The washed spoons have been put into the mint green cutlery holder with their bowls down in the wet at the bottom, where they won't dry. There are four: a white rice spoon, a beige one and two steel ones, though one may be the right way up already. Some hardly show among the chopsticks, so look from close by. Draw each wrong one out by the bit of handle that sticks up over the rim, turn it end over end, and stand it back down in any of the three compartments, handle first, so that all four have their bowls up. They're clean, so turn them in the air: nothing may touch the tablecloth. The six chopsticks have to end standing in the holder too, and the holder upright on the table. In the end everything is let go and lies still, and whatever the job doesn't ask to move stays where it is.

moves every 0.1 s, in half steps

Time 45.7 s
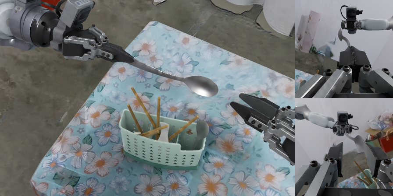C555 R533616329420501560555539573031e564580206 L493618355586488451451460423003e360578358

R495488516501496507500 L478510497477492470498
R488490517 L479512496479494473498
R482496516 L486512495484494477498
R483498513 L489508496488496481498
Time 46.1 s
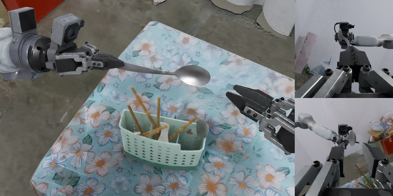C555 R530614333419499559554541574028e565581209 L488620354584465458446459426003e360591357

R483496511 L493504498491498489498e496546488
R487498510 L497504500495498494498e490536487
R487498510 L498500504
R487498510 L497502502498500497498
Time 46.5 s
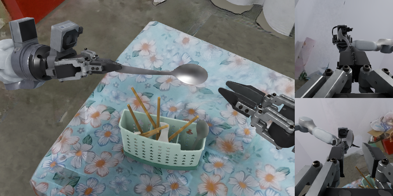C555 R528615335419499559554541574028e565581210 L487620354583460460445459427003e359597355

R486496508 L497500502499500496498
R491496505 Le495518494
R497496502 Le495514494
hold
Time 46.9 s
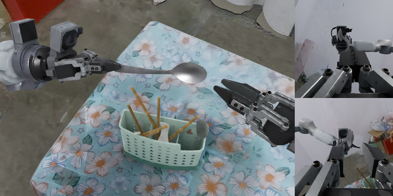C555 R526614335419499559553541574028e565581211 L487620354582459461445459427003e359599354

hold
hold
hold
hold
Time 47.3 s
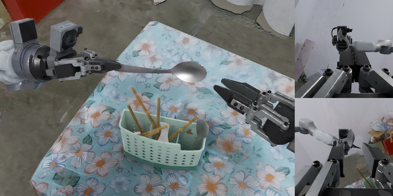C555 R526614335419499559553541574028e565581211 L487620354582459461445460427003e358599354

hold
hold
hold
R486504511
R474506522498498497500
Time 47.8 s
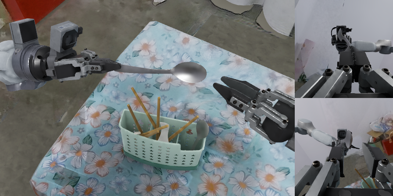C555 R526615337419500559554541574028e565581211 L487620354582459461445460427003e358599354

R472504516
R479502512
R481504512
R479502512
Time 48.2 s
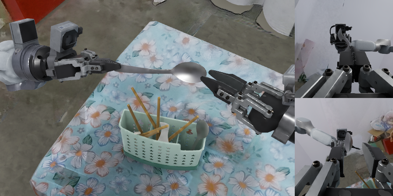C555 R521615340419501558554541574028e565582214 L487620354582459461445460427003e358599354

R481502507
R485502507
R485500507
R485500507
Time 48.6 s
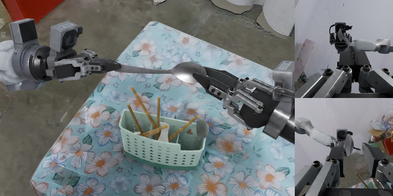C555 R519615342419501558554541574028e565582215 L487620354582459461445460427003e358599354

R485500507
R491500505500500500472
R496500501500500500472
R499500498500500500482
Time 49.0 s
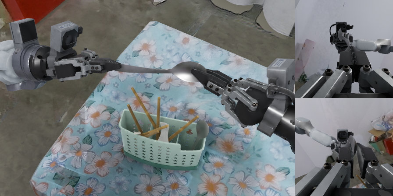C555 R517615343419501558553541574010e565582216 L487620354582459461445459427003e358599354

R502500499500500500491
R502500499500500500491
R502500499500500500491
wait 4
L500500497500500500516
L502500499500500500516
L500500500500500500513
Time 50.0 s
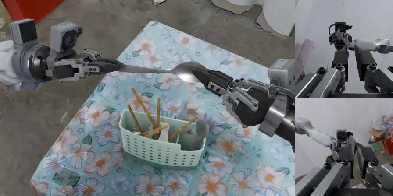C555 R518615343419501558554541574010e565582216 L487620354582459460444460427016e358599354

hold
hold
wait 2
L479512512500498500506
L456524521500498500506
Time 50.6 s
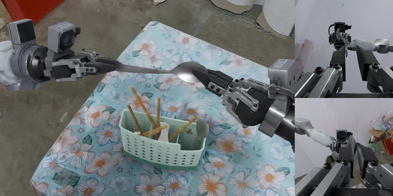C555 R518615343419501558554541574010e565582216 L484621354582458460444460427020e357599353

R500500500498500497491 L459532522507496509512
R504500502497502492491 L474528515515494516510e459490486
R515498503490506480491 L488516507518494517514e458484485
R524498502482508471491 L496512501518494517509
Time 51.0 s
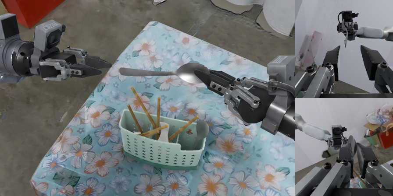C555 R520616343421512560560540570010e565579214 L480627358588472461452462421035e350596351

R527488502481508469491 L498512494519494518513
R525490503481508469491 L496510498520494520509
R525492503483510468491 L496512495520494520513
R525492503482510466491 L498510497519494518509
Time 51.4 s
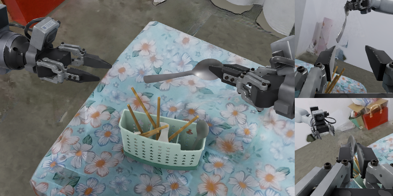C555 R526615344431538562573534560010e565572210 L479631358592491463462469413049e343589349

R524492502480508467491 L497512492519494518514
R525490503483508468491 L496512495519494518510e468482482
R526492505483508468491 L498510494519496518513e471484482
R522492503480508467491 L499510496521494517509
